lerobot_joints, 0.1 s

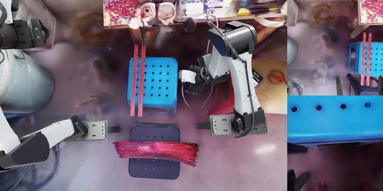R joints 17 151 38 37 -24 -62, 229 -168 -217, 8 46 -89, 99 -15 1, 98. L joints 12 77 98 -83 7 11, 278 350 315, 48 -2 -88, -1 -100 1, 98. Camera 1 1 823, 16 6 -99, -4 -100 -7
{"right_j1.pos": 17.0, "right_j2.pos": 151.3, "right_j3.pos": 37.6, "right_j4.pos": 36.9, "right_j5.pos": -24.2, "right_j6.pos": -61.7, "right_grip.pos": 100, "left_j1.pos": 11.9, "left_j2.pos": 76.7, "left_j3.pos": 97.9, "left_j4.pos": -83.1, "left_j5.pos": 6.6, "left_j6.pos": 10.8, "left_grip.pos": 100}

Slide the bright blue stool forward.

{"right_j1.pos": 17.4, "right_j2.pos": 153.1, "right_j3.pos": 38.2, "right_j4.pos": 37.0, "right_j5.pos": -26.8, "right_j6.pos": -64.0, "right_grip.pos": 100, "left_j1.pos": 11.9, "left_j2.pos": 76.7, "left_j3.pos": 97.9, "left_j4.pos": -83.1, "left_j5.pos": 6.6, "left_j6.pos": 10.8, "left_grip.pos": 100}
